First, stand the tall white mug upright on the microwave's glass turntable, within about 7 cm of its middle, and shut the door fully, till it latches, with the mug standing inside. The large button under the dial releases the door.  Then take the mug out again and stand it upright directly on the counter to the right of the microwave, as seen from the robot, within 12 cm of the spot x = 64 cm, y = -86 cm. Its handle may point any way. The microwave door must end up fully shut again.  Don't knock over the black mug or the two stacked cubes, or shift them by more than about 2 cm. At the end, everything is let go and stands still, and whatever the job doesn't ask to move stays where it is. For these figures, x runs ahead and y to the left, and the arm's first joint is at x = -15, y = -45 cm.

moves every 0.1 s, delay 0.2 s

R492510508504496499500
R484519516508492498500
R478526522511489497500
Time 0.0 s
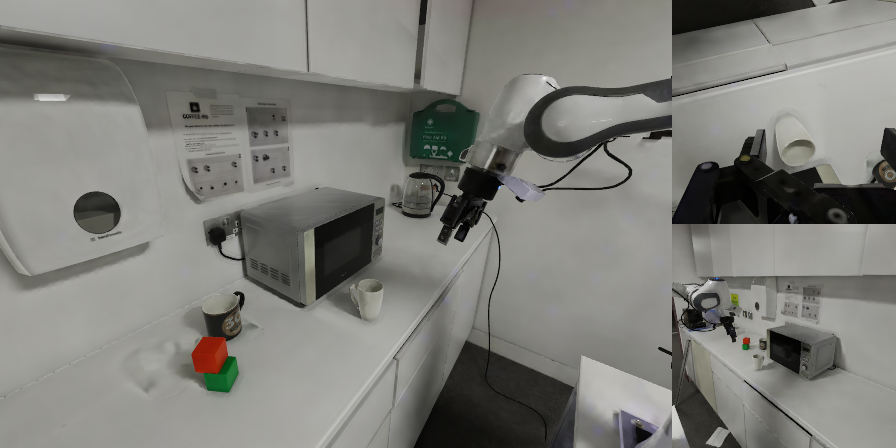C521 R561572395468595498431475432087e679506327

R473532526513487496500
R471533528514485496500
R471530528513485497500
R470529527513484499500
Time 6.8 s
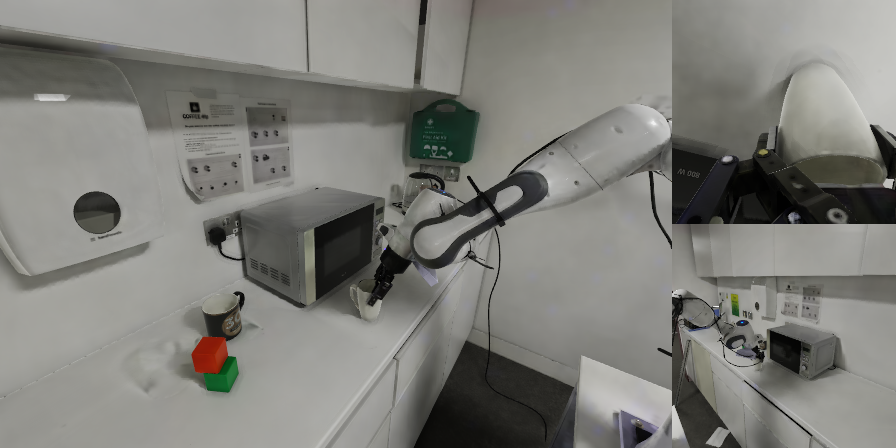C521 R523624420457590509479499402069e636515357

R501500500500500500460
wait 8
R503485503
R505470506
R514469517
R523470526
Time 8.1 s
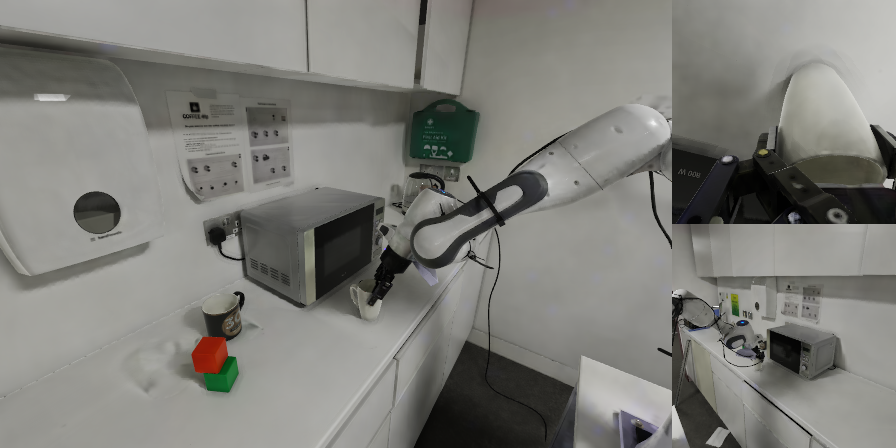C521 R523623421456589509479499402069e637514357

R530477534500501499490
R525484527
R524488526
R524489525
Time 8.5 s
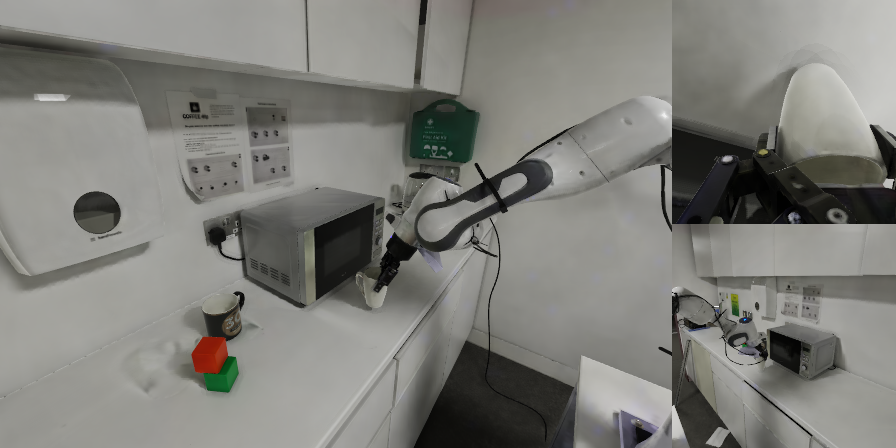C521 R530618431456589511478501402069e640513357

R526488529498500500490
R522487525
R523487527
R523487528499501500490
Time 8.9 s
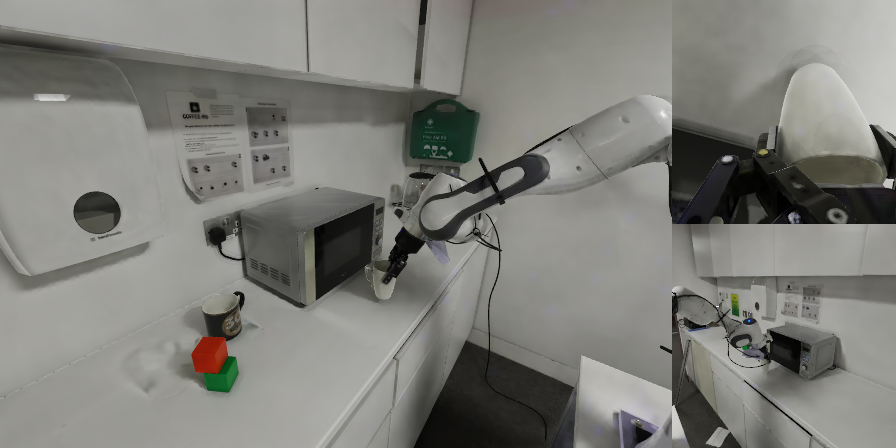C521 R537617440457589511477500403069e642513359

R525487531
R520488525
R519489527
R519490530498501500490
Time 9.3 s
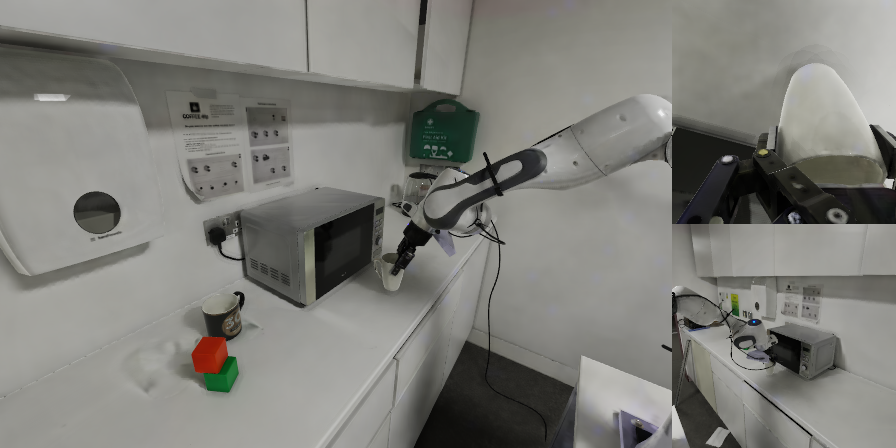C521 R545616449457589512475501403069e643513361

R521491535
R516492530
R515494533
R514494535499501500490
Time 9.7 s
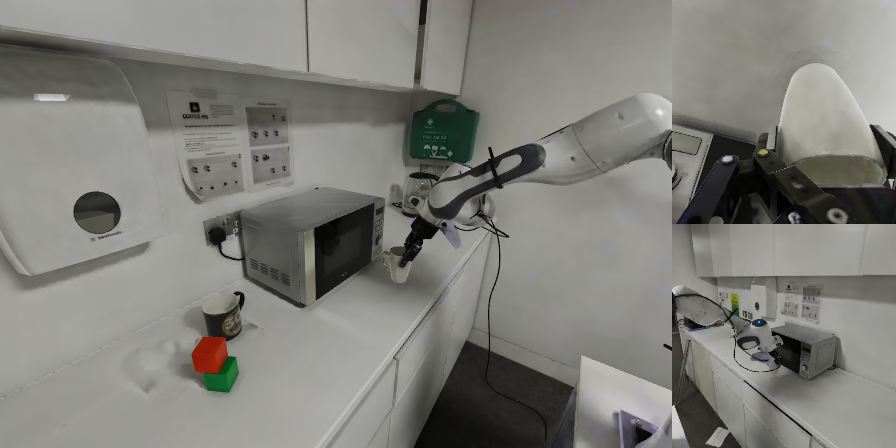C521 R552615458457590512474501403069e645514363

R516495540
R512495534
R512495536498501500490
R512495538
